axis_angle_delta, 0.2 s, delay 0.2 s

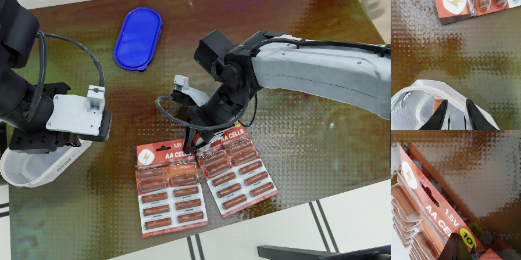R 281 9 13, -39 60 -70, 36 -60 -71, 0. L 297 203 98, -7 -24 -97, -98 18 3, 16. Camera 118 51 547, 34 -11 -93, -15 -99 6

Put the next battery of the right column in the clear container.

right position: -0.3 -1.4 -2.6; rotation: -1.00 -0.01 0.00 5.6
left position: -3.4 -6.0 0.5; rotation: -0.74 -0.07 0.67 9.5; gripper: 1.6
